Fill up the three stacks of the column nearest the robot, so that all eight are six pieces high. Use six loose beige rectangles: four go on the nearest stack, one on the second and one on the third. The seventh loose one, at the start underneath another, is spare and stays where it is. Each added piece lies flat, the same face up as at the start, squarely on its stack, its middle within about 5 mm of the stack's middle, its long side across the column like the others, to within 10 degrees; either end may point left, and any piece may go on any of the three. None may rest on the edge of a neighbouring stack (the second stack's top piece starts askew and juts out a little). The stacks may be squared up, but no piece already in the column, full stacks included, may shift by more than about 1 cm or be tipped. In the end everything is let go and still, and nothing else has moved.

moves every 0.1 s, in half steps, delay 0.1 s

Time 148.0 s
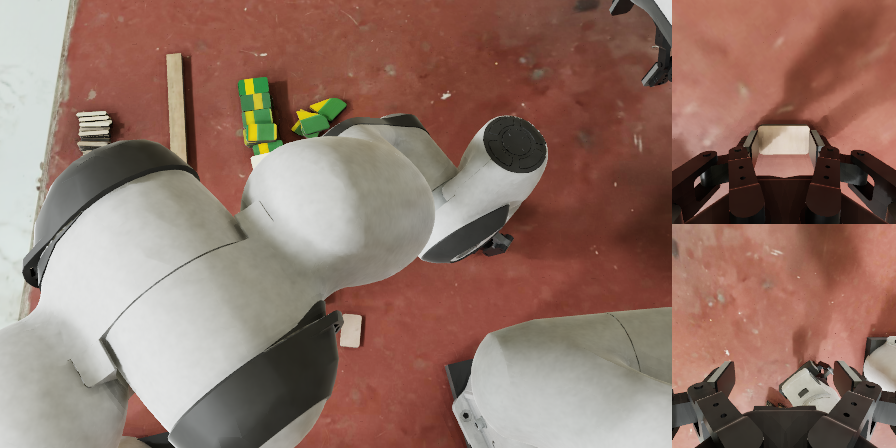C572 R579654350501600498524498403085e571577232 L545740321499600499582500443044e476599269

L497496498500500500460
L495474496
L492452494
L469434485500488500490
L445418474500476500490
L420420461500468500490
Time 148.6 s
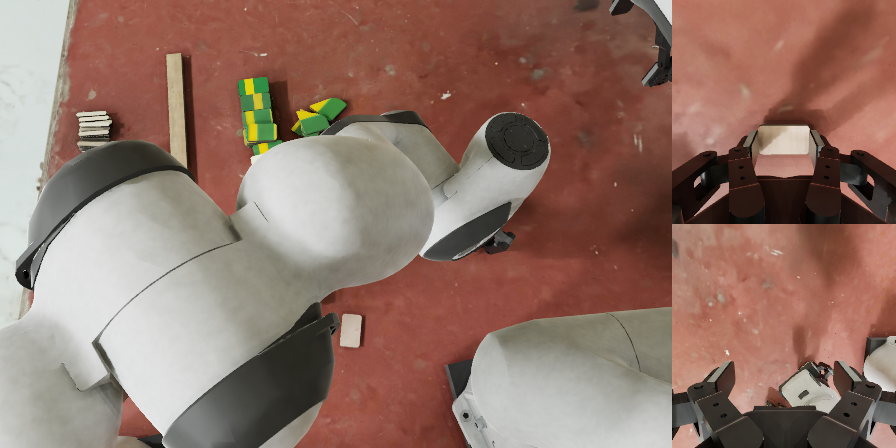C572 R579654350501600498524498403085e571577232 L545737321499600500583500444044e475597268

L399428448500464500490
L394438442498464499490
L392448438498464499490
L395454440500464497490
L399458441499464494490
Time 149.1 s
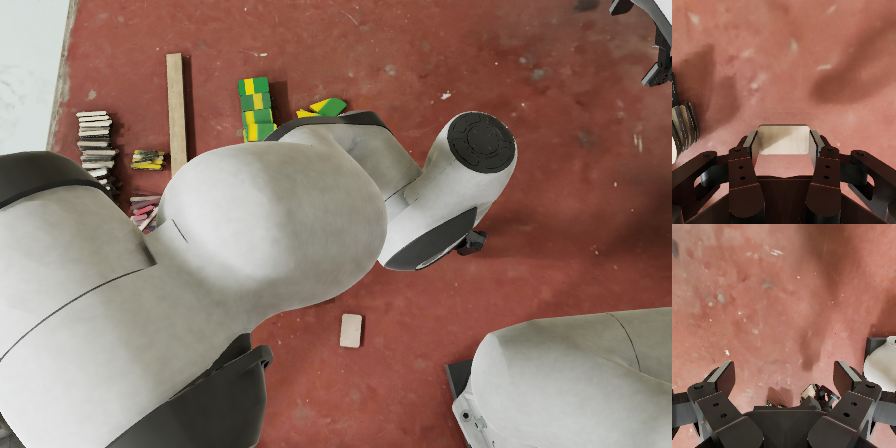C572 R579654350501600498524498403085e571577232 L529728315497600500592503460044e464586260

L399460441499464494490
L399462441499462494490
L402464441499462494490
L401466442500460493490
L401470442500460493490
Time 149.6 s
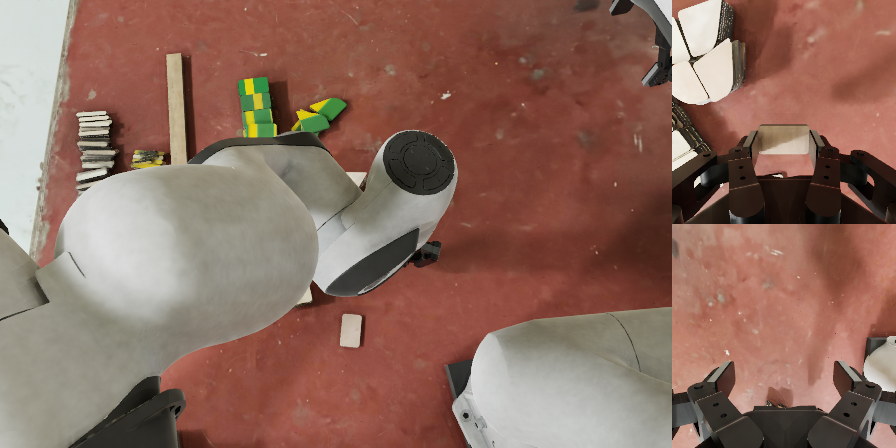C572 R579654350501600498524498403085e571577232 L512724308496600499597504477044e454579253

L413474449500462493490
L412478448500460493490
L409482448500458493490
L429486458500464493490
L430492461502462494490
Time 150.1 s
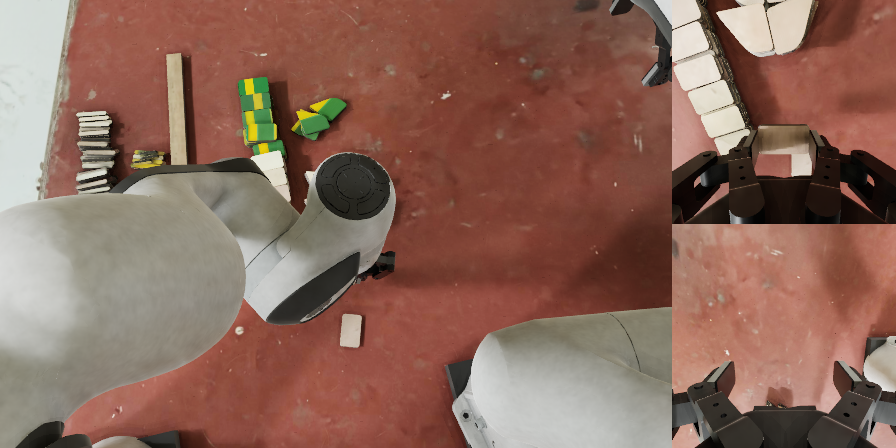C572 R579654350501600498524498403085e571577232 L498723301497600499600503496044e446575248

L434496464502462494490
L445498470502466494490
L449504475502466494490
L455508480502466494490
L461510482501466496490
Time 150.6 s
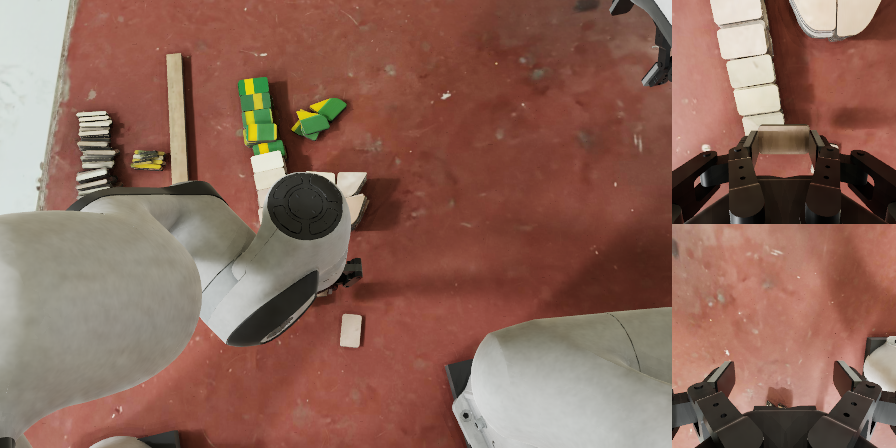C572 R579654350501600498524498403085e571577232 L489726297498600499599502513044e442573246

L469512485501474496490
L477512488501480496490
L483514493501486496490
L486516495501488496490
L488520496501488496490
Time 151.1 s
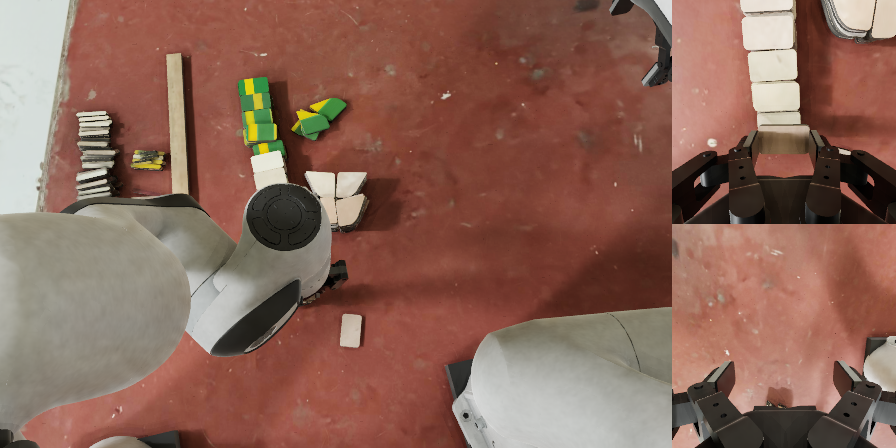C572 R579654350501600498524498403085e571577232 L486727296498600499598502519044e442573246

L490526497500488497490
L490526497500490497490
L491522498500490497490
L491516498500490497490
L494510498500490497490
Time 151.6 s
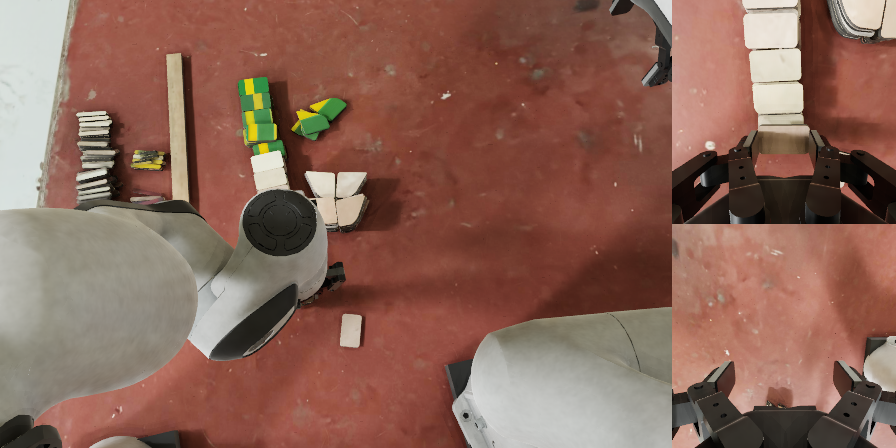C572 R579654350501600498524498403085e571577232 L486730296499600499598501520044e443574247

L494508498500492497490
L494506498500492497490
L494506498498494499490
L495506496
L497504498
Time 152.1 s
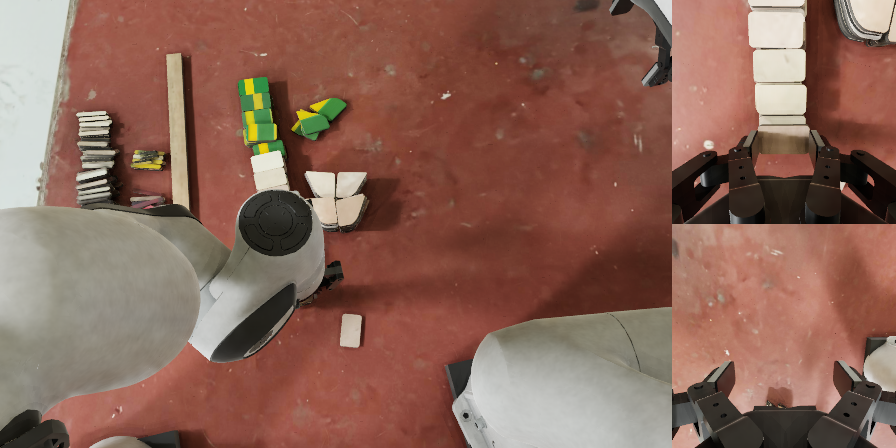C572 R579654350501600498524498403085e571577232 L485731296500600499597501524044e444574248

hold
hold
hold
hold
L500502500
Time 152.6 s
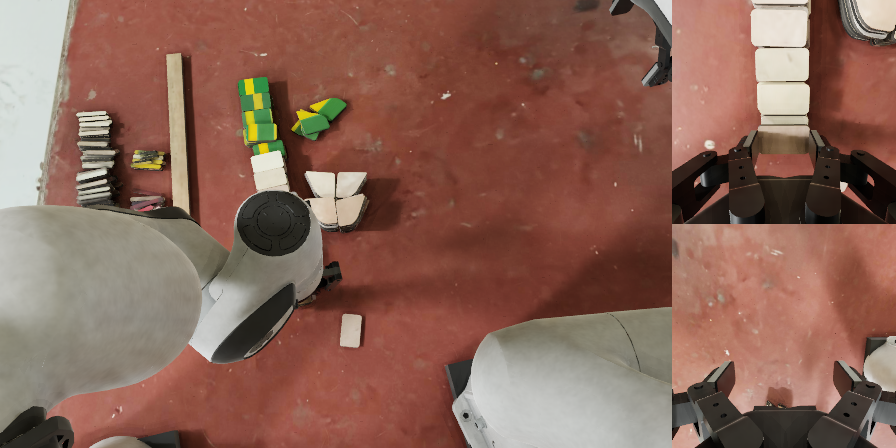C572 R579654350501600498524498403085e571577232 L485731296500600499597501524044e445574249

L500506500
L500510503
L499512504500502500490
L499510504
L499508504
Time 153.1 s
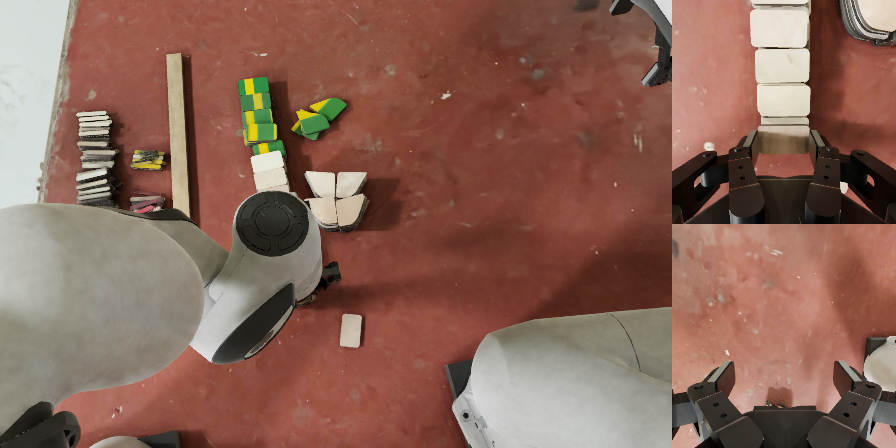C572 R579654350501600498524498403085e571577232 L484732296500600499597500523044e445575249

L502506504
L505504504
L505502504
L505502504
L505502504
L505502504
L505502504
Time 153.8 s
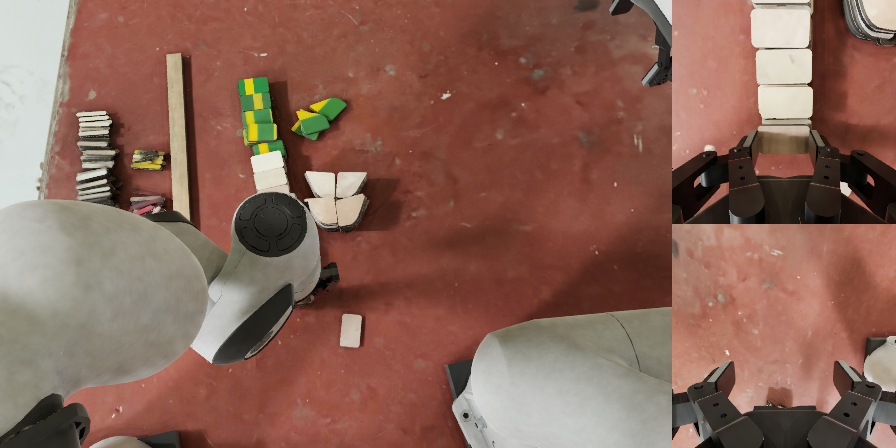C572 R579654350501600498524498403085e571577232 L484733296500600499597500523044e446575250

L505502504
L505500504
L503500502
hold
hold
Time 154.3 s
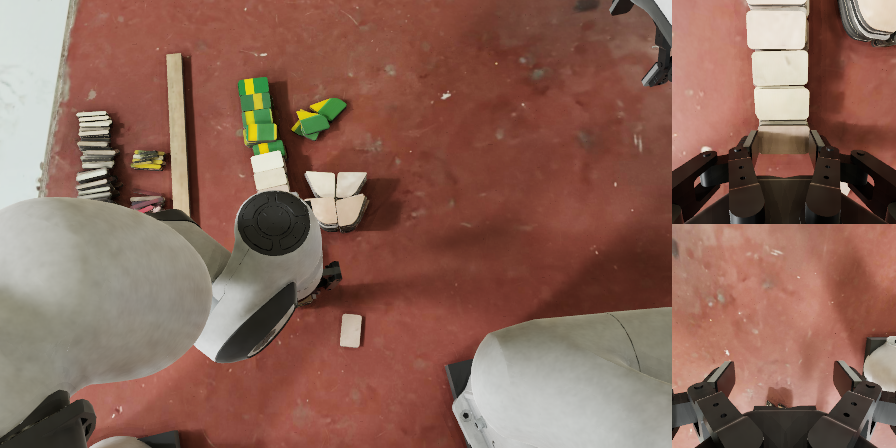C572 R579654350501600498524498403085e571577232 L485733296500600499597500523044e447575250

hold
hold
L498498499500500500540
L498498499500500500540
L498498499500500500540
L498498499500500500533
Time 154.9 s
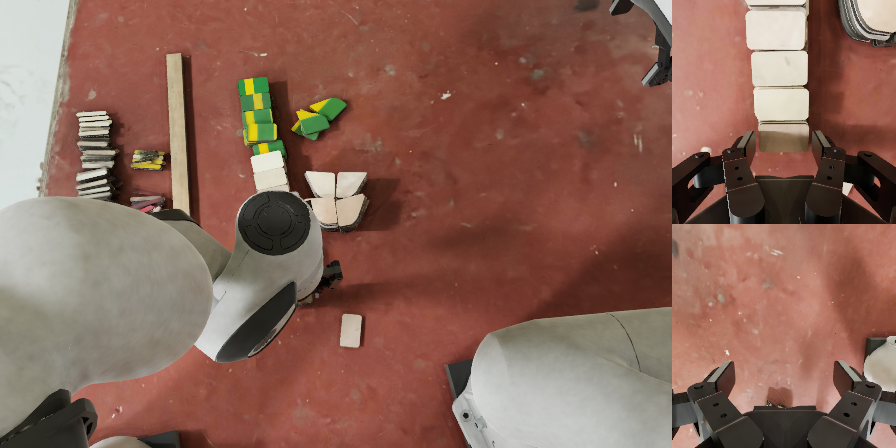C572 R579654350501600498524498403085e571577232 L485733296500600499597500523065e447575250

L498498499500500500521
L498498499500500500508
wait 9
L498482496
L499466494
L499436494
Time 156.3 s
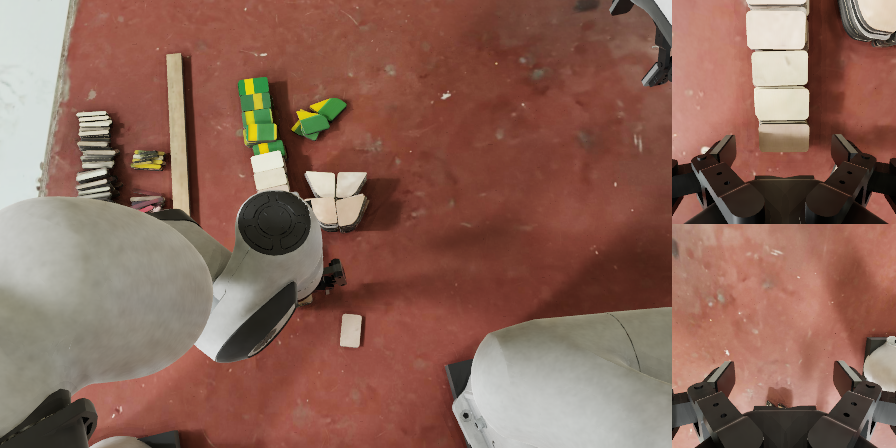C572 R579654350501600498524498403085e571577232 L485733296499600498597501523085e445575249

L501408498
L501382496
L500368493
L499376487506498499500
L497392483506498499500
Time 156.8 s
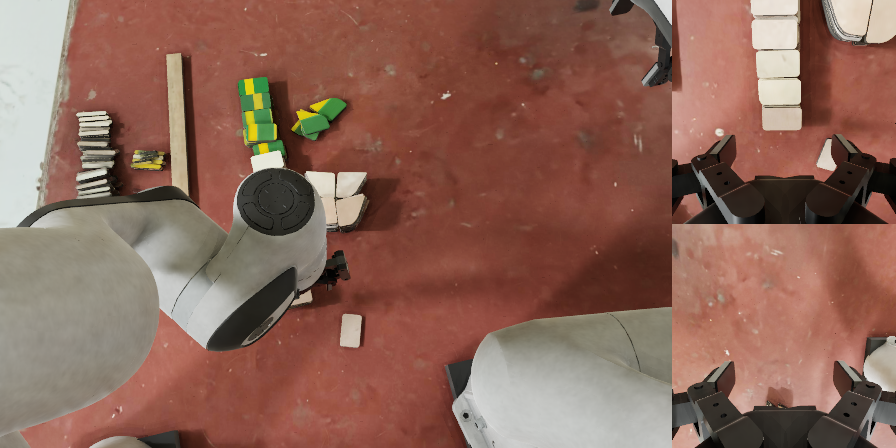C572 R579654350501600498524498403085e571577232 L486717295500600496598501522085e434571239

L493428485507498500500
L491460486506498502500
L490486490506498502500
L490498493505498504500
L491500496505498504500
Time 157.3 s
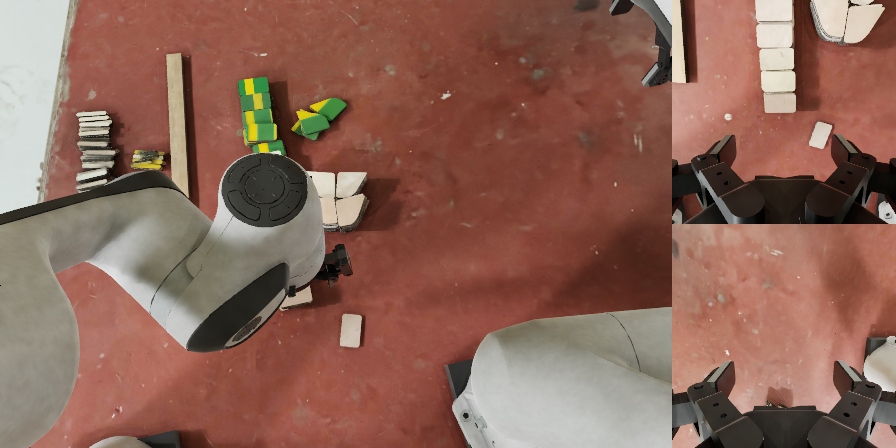C572 R579654350501600498524498403085e571577232 L486708294501600497598500522085e424570229

L493496500505498504500
L496496499
L497494500
L498494499
L498494499
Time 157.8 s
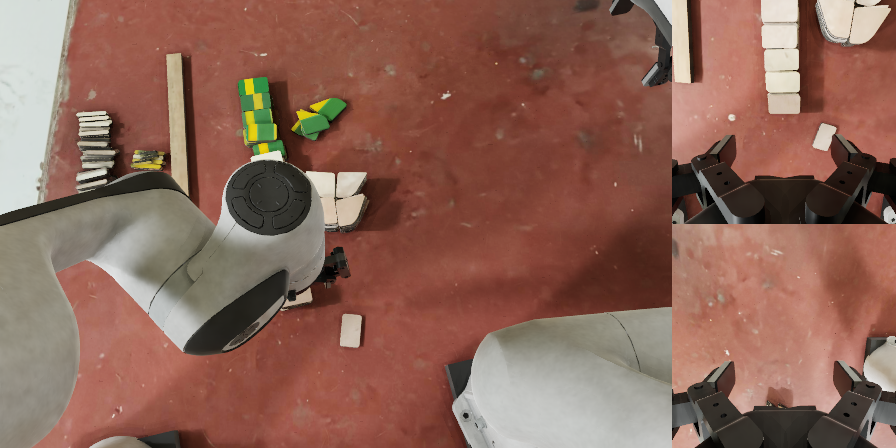C572 R579654350501600498524498403085e571577232 L485708293499600499597501523085e423570229

hold
hold
hold
hold
hold
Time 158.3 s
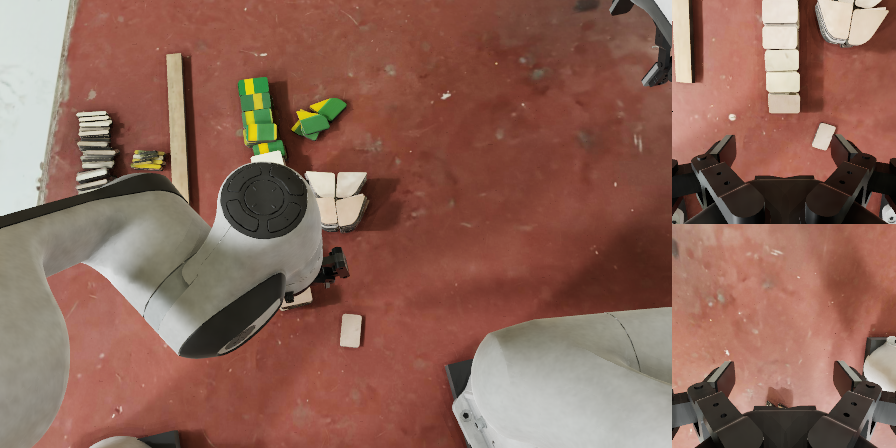C572 R579654350501600498524498403085e571577232 L485708293500600499597500523085e422571228

hold
hold
hold
hold
hold
